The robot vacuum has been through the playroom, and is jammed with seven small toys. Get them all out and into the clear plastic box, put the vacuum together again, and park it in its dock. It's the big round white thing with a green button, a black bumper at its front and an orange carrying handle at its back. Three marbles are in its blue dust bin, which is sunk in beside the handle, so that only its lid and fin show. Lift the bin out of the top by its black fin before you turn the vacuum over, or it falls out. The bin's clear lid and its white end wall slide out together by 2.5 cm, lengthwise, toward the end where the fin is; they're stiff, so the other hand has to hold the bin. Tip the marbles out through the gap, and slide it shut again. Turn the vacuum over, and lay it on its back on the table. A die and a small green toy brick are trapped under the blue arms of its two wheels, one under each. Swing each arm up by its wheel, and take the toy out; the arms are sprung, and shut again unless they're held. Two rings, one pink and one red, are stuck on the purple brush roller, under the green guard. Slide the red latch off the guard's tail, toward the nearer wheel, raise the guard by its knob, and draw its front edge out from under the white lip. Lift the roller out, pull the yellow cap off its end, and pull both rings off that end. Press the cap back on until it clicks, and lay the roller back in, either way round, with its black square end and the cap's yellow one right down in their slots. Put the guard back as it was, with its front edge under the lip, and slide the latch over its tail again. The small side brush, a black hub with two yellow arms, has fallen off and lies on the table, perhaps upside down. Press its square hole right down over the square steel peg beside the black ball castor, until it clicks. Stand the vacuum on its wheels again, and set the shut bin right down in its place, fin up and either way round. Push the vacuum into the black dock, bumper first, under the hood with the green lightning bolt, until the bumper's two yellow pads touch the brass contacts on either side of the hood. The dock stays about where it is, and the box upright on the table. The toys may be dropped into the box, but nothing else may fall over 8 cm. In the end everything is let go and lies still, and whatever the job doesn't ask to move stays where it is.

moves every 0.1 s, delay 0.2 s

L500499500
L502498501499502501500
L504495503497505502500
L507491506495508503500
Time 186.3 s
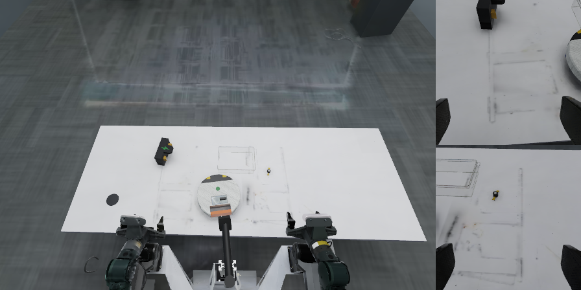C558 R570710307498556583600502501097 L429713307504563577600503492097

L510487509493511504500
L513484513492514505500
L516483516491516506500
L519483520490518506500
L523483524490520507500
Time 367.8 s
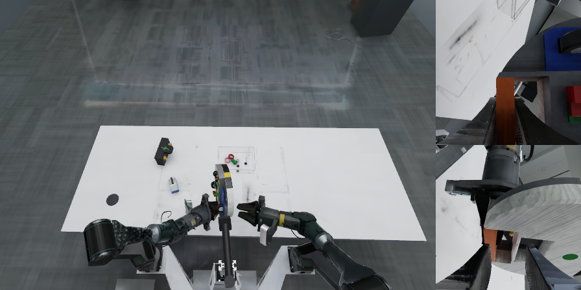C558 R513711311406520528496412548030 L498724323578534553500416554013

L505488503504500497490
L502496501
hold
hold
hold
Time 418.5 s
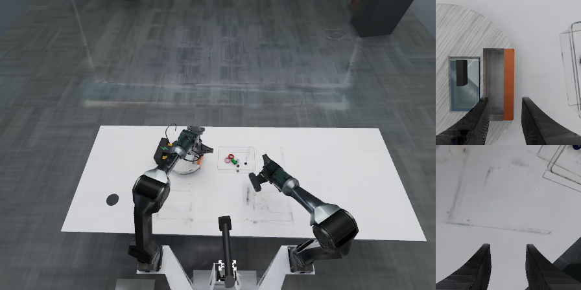C558 R554730357524589539462471588030 L469736390505596528598500482028

hold
hold
hold
hold
hold
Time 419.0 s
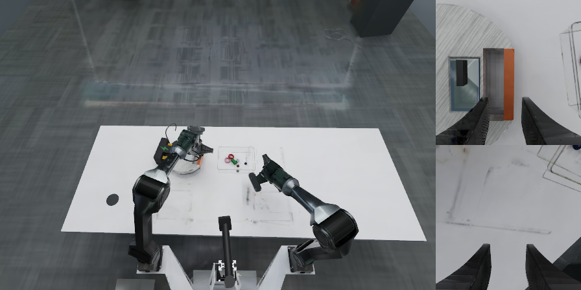C558 R554730357524589539463471588030 L469736390505596528598500482028

done
